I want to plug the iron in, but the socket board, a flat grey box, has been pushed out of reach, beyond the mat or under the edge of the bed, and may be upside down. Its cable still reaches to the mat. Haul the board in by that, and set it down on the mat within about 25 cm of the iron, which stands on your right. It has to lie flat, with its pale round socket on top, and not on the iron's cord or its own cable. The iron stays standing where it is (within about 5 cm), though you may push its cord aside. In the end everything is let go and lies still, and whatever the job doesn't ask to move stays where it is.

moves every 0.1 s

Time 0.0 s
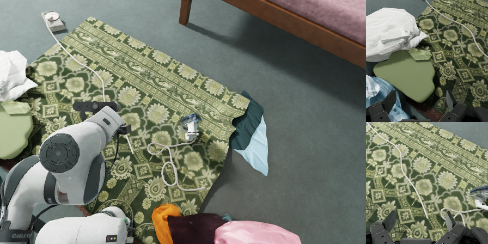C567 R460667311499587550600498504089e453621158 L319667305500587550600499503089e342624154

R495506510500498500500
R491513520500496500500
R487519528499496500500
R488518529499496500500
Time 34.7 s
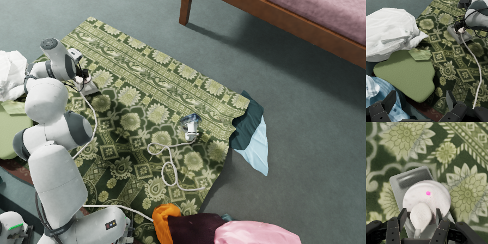C567 R378750415495598518598501522052e420654293 L319667305500587550600499503089e342624154

R500498501500500500460
R500499500500500500460
R500500500500500500461
R500500500500500500461
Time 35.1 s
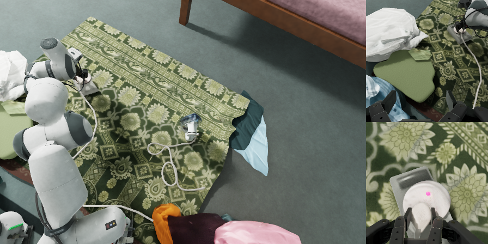C567 R378750415495598518598501522039e420653293 L319667305500587550600499503089e342624154

R500500500500500500461
hold
R512492501500505500490
R523484502500510500490
R533479501500511500490
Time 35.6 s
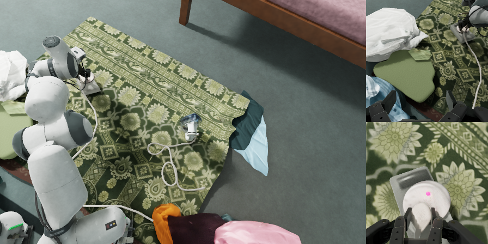C567 R383748416496598518599501515039e421651293 L319667305500587550600499503089e342624154

R532481499500511500490
R532491498500514500490
R533495499501516500490
R534497499500516500490
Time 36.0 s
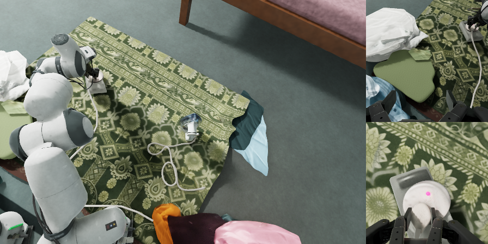C567 R397743416500598519600501494039e424644292 L319667305500587550600499503089e342624154

R534497499500515500490
R534497499500515500490
R534498499501515499490
R534497498501515499490
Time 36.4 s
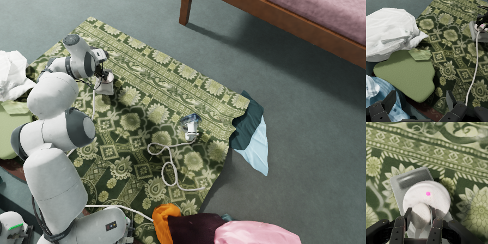C567 R412743416505598518596501470039e427640291 L319667305500587550600499503089e342624154

R534497499500515500490
R534497499500515500490
R535497500500515500490
R534497499500515500490
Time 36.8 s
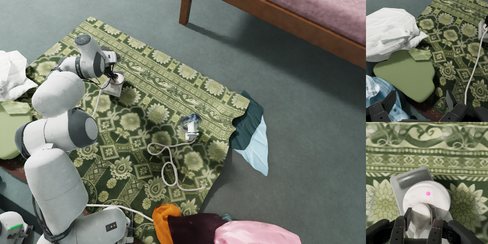C567 R429742415509598516585501447039e430639291 L319667305500587550600499503089e342624154

R534497498500514500490
R535497498501514500490
R534497497501515500490
R533497497500515500490
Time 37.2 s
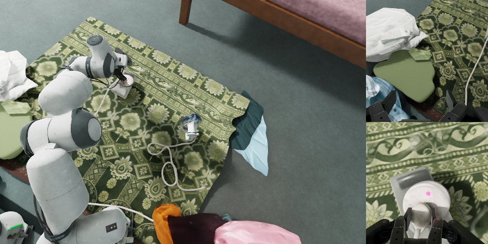C567 R444742414513598514570501429039e433638292 L319667305500587550600499503089e342624154

R534497497500515500490
R534497497500515500490
R535498497500515499490
R534499496500515499490
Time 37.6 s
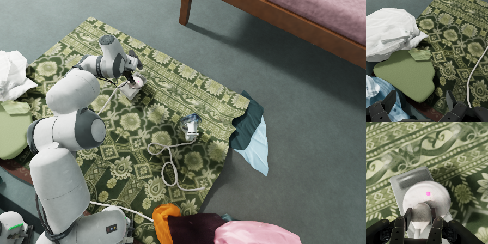C567 R458742412516598510552501415039e436638292 L319667305500587550600499503089e342624154

R533498497501514500490
R534498496501513500490
R535498495500512500490
R534498494500512500490
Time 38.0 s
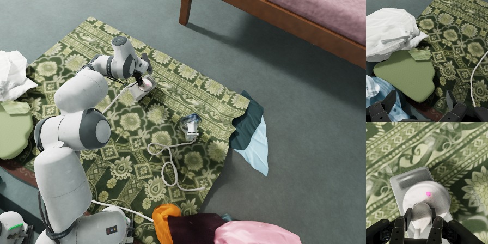C567 R471742410517598508536501407039e440639293 L319667305500587550600499503089e342624154

R533498495500513500490
R534498494500513500490
R533498494500512500490
R533498494500512499490
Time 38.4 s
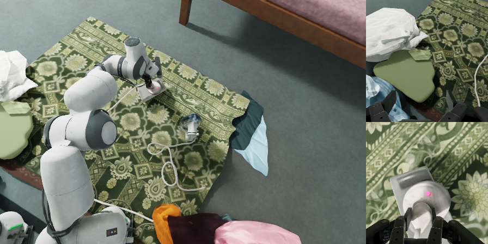C567 R487742407518598504515501401039e445640294 L319667305500587550600499503089e342624154

R533498493500512499490
R533498493500512500490
R534498492500512500490
R535498492500512500490
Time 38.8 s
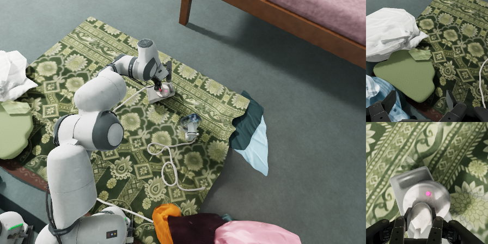C567 R502742403519598500496501400039e450642295 L319667305500587550600499503089e342624154

R532499493500512500490
R533499492500513500490
R534498492500513499490
R534497492501512499490
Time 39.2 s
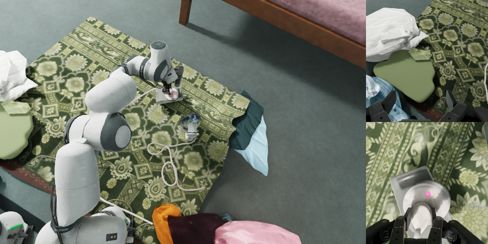C567 R516742399519598497477501403039e456645296 L319667305500587550600499503089e342624154

R532498492501512500490
R533498492500512500490
R534498492500512500490
R532500493500512500490
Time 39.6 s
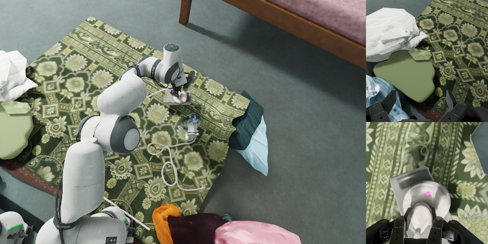C567 R530743395518598494460501409039e463649296 L319667305500587550600499503089e342624154

R529502492500512500490
R523503495500507500490
R517503497500503500490
R513503496500503500490
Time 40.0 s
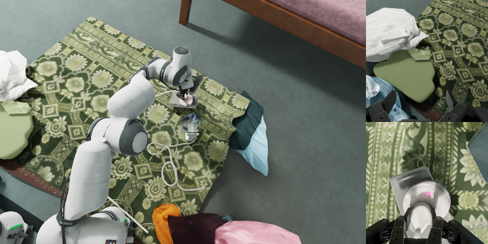C567 R539745393517598491451501413039e469654296 L319667305500587550600499503089e342624154

R513504496500503499490
R509502498
R508502499500501500490
R508502498500502500490
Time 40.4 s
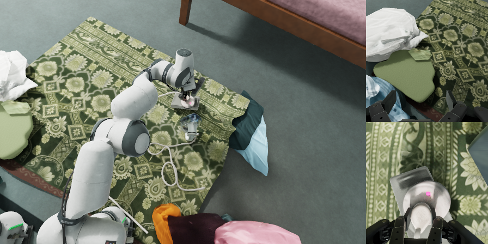C567 R542747391517598491448501414039e471656296 L319667305500587550600499503089e342624154

R510503497
R506501499
R503500501501501500490
R505500499
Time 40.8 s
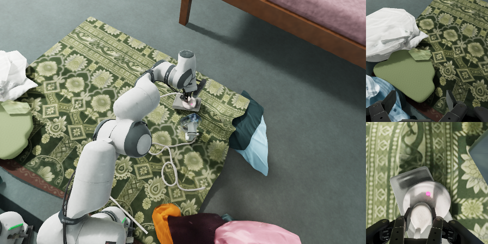C567 R544748390516598491447501415039e472657296 L319667305500587550600499503089e342624154

R508502497500502500490
R508502498
R506501500
R503499501
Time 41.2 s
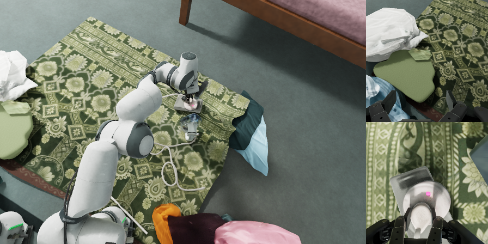C567 R547750389516598490445501416039e474658296 L319667305500587550600499503089e342624154

R501498501
R500498501
hold
R501498500
R501498500
R501498500
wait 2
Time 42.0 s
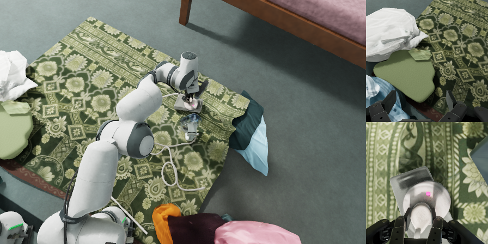C567 R547749389516598490445501416039e474658296 L319667305500587550600499503089e342624154

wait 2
R500501500
R500502500
R500502500500500499523
R500502500500500499523
R500501500500500500523
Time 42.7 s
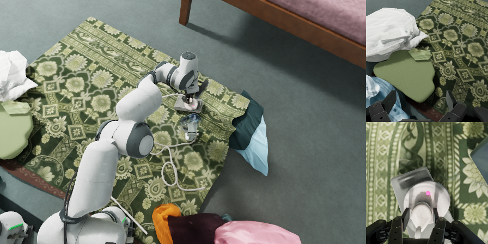C567 R547749389517598490446501416051e474658296 L319667305500587550600499503089e342624154

R499501500500500500516
R497486501500500500506
R494469504
R485462501500498501500
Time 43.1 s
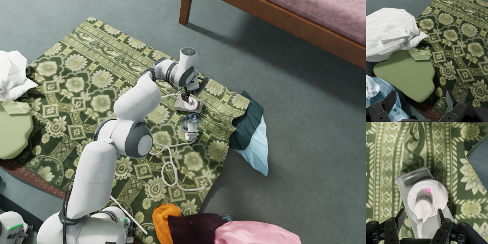C567 R545741391517598491446502416062e472654295 L319667305500587550600499503089e342624154

R480470498499496501500
R473489494499489501500
R469498494499484501500
R467501491500484501500
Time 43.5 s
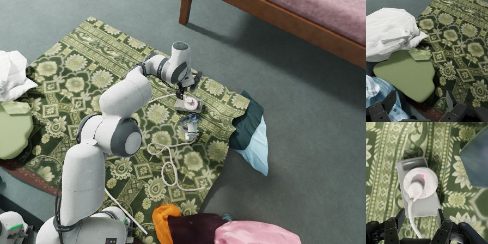C567 R534735389516598493462499408062e464641293 L319667305500587550600499503089e342624154

R467500491499485501500
R467501491499485502494
R468501492500485502494
R469501490500485502495
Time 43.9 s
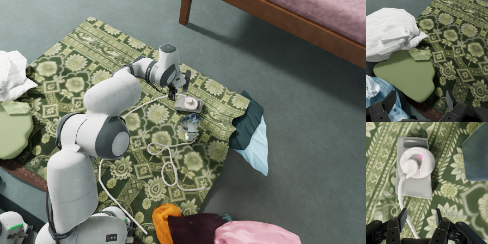C567 R522735386515599495481498402056e457632289 L319667305500587550600499503089e342624154

R468502488499485501500
R468502488499486501500
R469503487500486501500
R470502484500486502500
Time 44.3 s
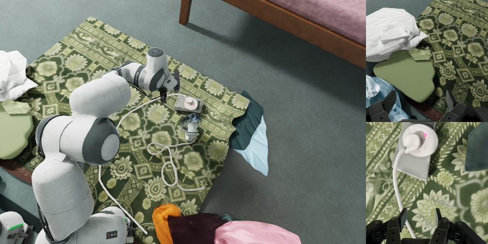C567 R506735381514599497506496400055e451622283 L319667305500587550600499503089e342624154

R471502483500486502500
R471503482500486501496
R472504482500486501500
R472504480500486502500
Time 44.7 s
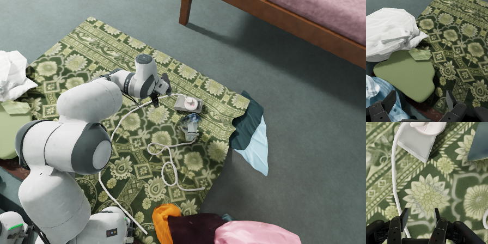C567 R494736373511599499528496404051e448614276 L319667305500587550600499503089e342624154

R473503480499486502500
R474503479499486501500
R473504479500486501500
R474505478500487501500
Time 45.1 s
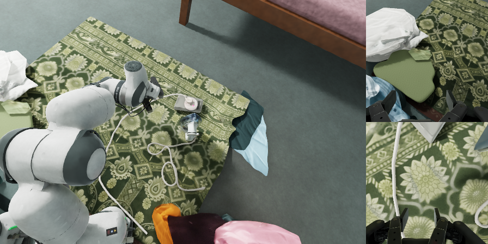C567 R484737366510600500545495411051e447609269 L319667305500587550600499503089e342624154

R476504477500487501500
R475504478500487501495
R474504478500487502495
R475504477500487502500
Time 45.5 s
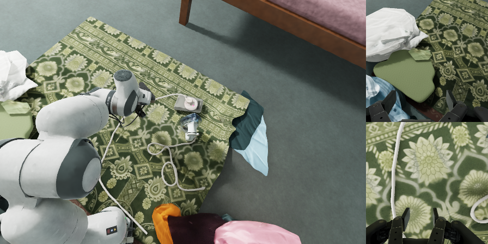C567 R473739356507600501562496422046e447604262 L319667305500587550600499503089e342624154

R476504478500488502500
R475504477500488501500
R475504478500487501500
R474504478500487501500
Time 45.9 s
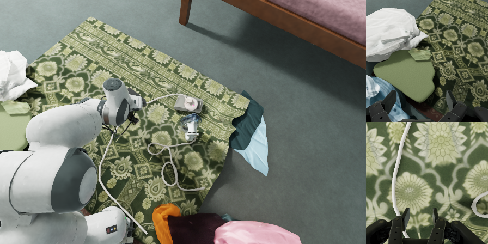C567 R461741346505600501578497437046e446600255 L319667305500587550600499503089e342624154

R475504478499487502500
R475504477499487501500
R475504478500488501500
R475505478500487502495
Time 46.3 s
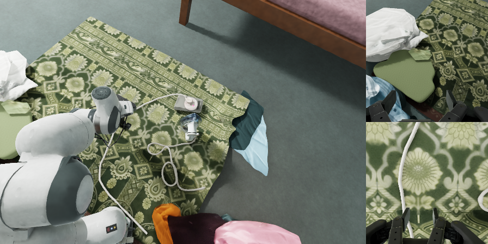C567 R450743336503600500589498454046e446598249 L319667305500587550600499503089e342624154

R475506478500486502495
R476507479500486502495
R475508479500487502500
R486505488500493501500
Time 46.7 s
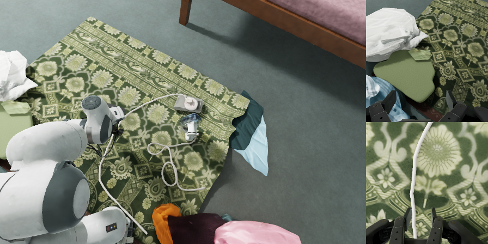C567 R441746328500600500596500472041e445596246 L319667305500587550600499503089e342624154

R490507491
R489510491
R486512488
R491508494
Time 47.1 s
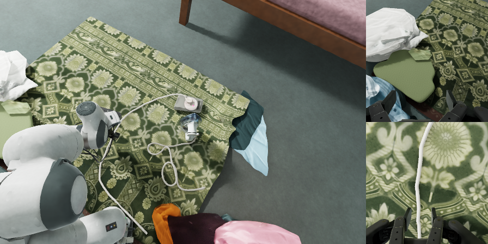C567 R436749323500600500596500473041e444597246 L319667305500587550600499503089e342624154

R496506497
R496508497
R494510496
R494508497
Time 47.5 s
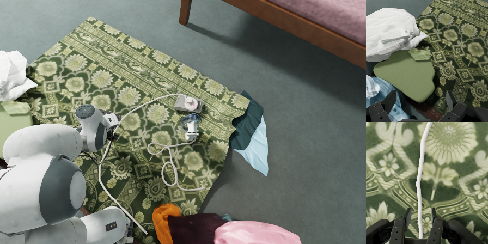C567 R434752322500600500596500473041e443597248 L319667305500587550600499503089e342624154

R496505498
R496505497
R496507497
R496506498
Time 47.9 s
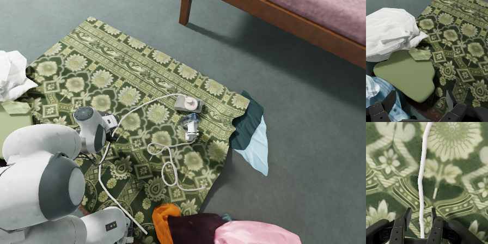C567 R433754320500600500596500473041e442598249 L319667305500587550600499503089e342624154

R498504500
hold
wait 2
R499504500500500500495
R499507500500500500495
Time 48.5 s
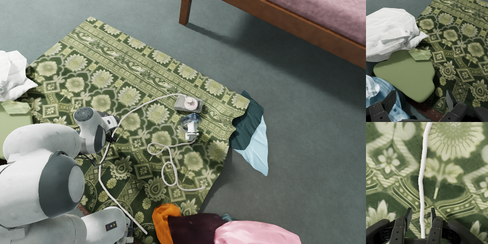C567 R432755320500600500596500473037e441598250 L319667305500587550600499503089e342624154

R499506500
R500505501
R500505500500499501500
R500505500
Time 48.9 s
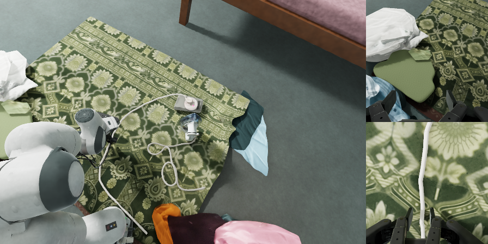C567 R432757320500600500596500473035e441599252 L319667305500587550600499503089e342624154

R500506500500499500496
R499506500
R499505500
R500506501
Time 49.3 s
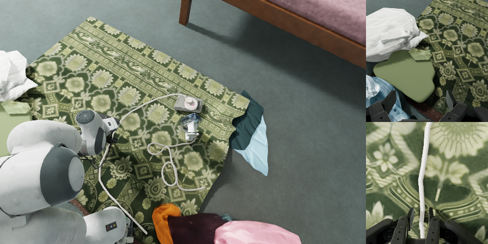C567 R432760320500600500597500474031e440600254 L319667305500587550600499503089e342624154

R500506501
R500505500
R500504501
R500503502
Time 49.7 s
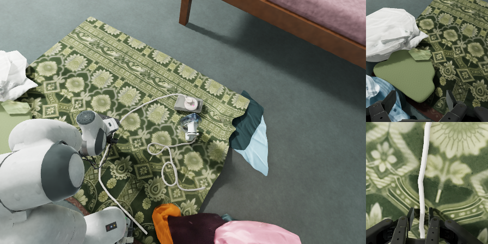C567 R432762320500600500597500474031e439601256 L319667305500587550600499503089e342624154

R500505501
R500506501
R500505501
R500505501
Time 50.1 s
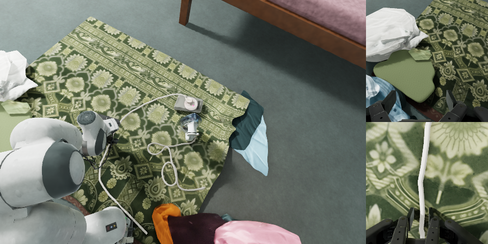C567 R432763320500600500597500474031e439602257 L319667305500587550600499503089e342624154

R500500500
hold
hold
hold
R500500500500500500469
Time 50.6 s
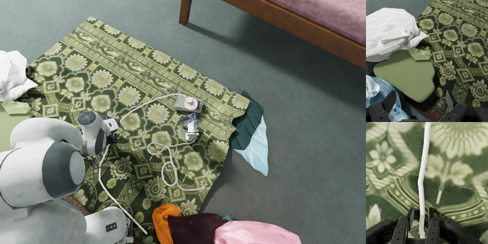C567 R432763320500600500597500474029e439602257 L319667305500587550600499503089e342624154

R500499500500500500469
R500499500500500500472
R501497499500500500482
R501498499500500500492
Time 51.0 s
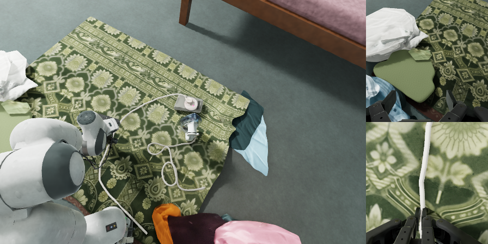C567 R432762320500600500597500474008e439602256 L319667305500587550600499503089e342624154

R501498499500500500492
R500499499500500500492
hold
hold
R497494511500502500492
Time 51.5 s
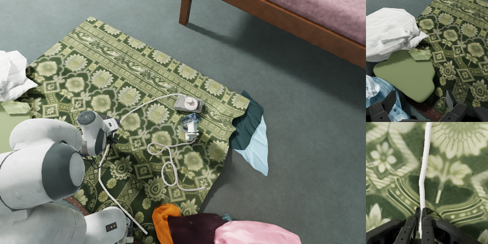C567 R432762320500600501596500474008e439602256 L319667305500587550600499503089e342624154

R494489524499504500492
R491490534499506500492
R492495534499507500492
R493502533500507500492
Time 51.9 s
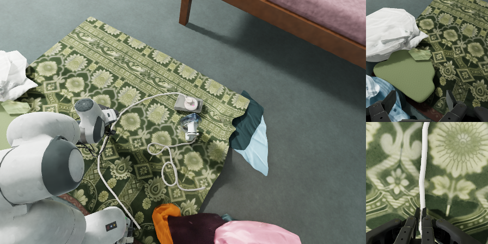C567 R429758333500600500594500465008e438603259 L319667305500587550600499503089e342624154

R492502533500507500492
R491501534500507500492
R491501534500507500492
R492502534500507500492
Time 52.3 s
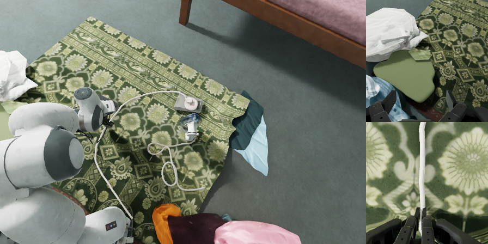C567 R425758346500600500589500455008e435608266 L319667305500587550600499503089e342624154

R493502534499507500492
R492502534499508500492
R491501534500508501492
R491501534500507500492
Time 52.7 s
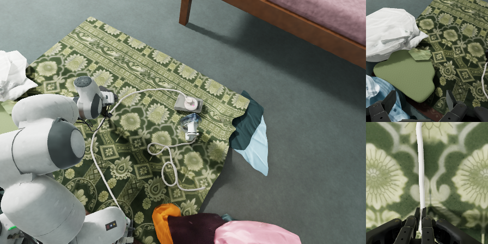C567 R422758360499600500584501445008e432614273 L319667305500587550600499503089e342624154

R492502533500507500492
R492502535500507500492
R492502534500507500492
R495501520499504500492
